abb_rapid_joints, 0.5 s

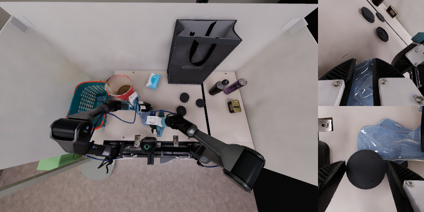R joints 47 88 -46 32 35 -59, 169 10 54, 1 47 -88, 99 -10 -4, 73. L joints -6 106 -43 -85 62 104, 287 45 58, 9 -89 -44, -72 -36 59, 27. Camera 110 -25 690, 28 0 -96, 1 -100 0
T_ROB_R: MoveAbsJ [46.9,88.0,-46.5,31.8,35.2,-59.2], vmax, fine, tool0;
T_ROB_R: g_MoveTo 73.4;
T_ROB_L: MoveAbsJ [-5.6,106.4,-42.7,-84.8,61.6,104.1], vmax, fine, tool0;
T_ROB_L: g_MoveTo 26.9;

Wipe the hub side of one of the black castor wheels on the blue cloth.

T_ROB_R: MoveAbsJ [47.2,88.6,-46.8,30.6,35.3,-57.5], vmax, fine, tool0;
T_ROB_R: g_MoveTo 55.0;
T_ROB_L: MoveAbsJ [-5.9,107.5,-42.4,-85.4,60.6,105.4], vmax, fine, tool0;
T_ROB_L: g_MoveTo 25.7;
